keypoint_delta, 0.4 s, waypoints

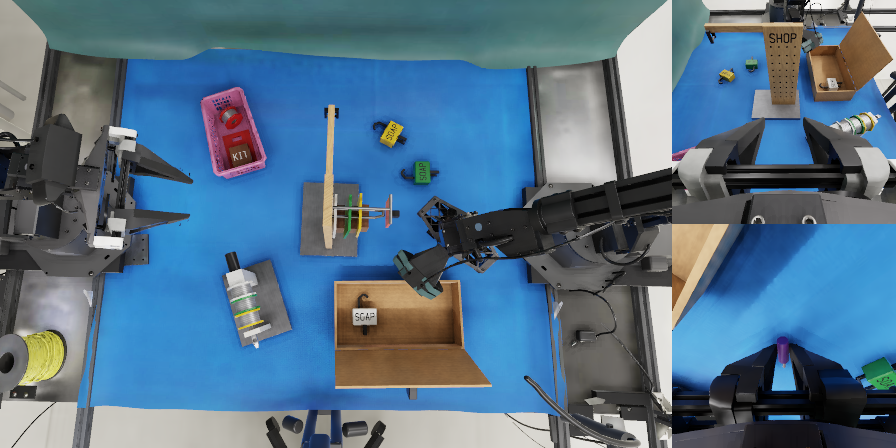R 228 759 122, 14 98 14, -70 0 72, 11. L -208 521 137, 90 44 -3, -3 0 -100, 42. Camera 771, 1 98 19, 100 -1 0

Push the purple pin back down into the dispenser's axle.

R491466486478502507494501492 L500500500500500504500500496
